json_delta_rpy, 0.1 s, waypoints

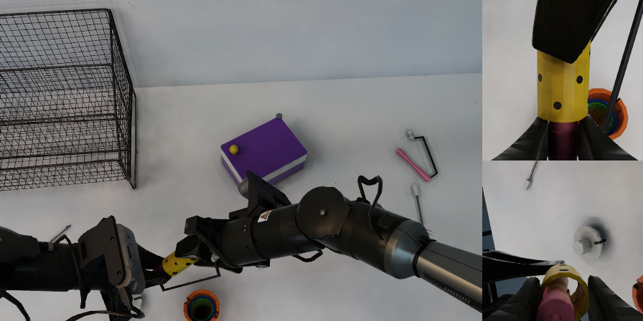R 217 48 169, 9 75 -65, -11 -64 -76, 29. L 202 99 142, 10 -73 -67, -96 -24 12, 16. Camera 10 -6 783, 49 -3 -87, -6 -100 0

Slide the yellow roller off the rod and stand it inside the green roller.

{"right": {"position": {"x": -0.1, "y": -0.7, "z": -0.1}, "rotation": {"roll": 0.6, "pitch": -0.4, "yaw": -0.3}, "grip": 0.19}, "left": {"position": {"x": 0.1, "y": 0.1, "z": -0.1}, "rotation": {"roll": -0.3, "pitch": 0.1, "yaw": 0.1}, "grip": 0.00}}
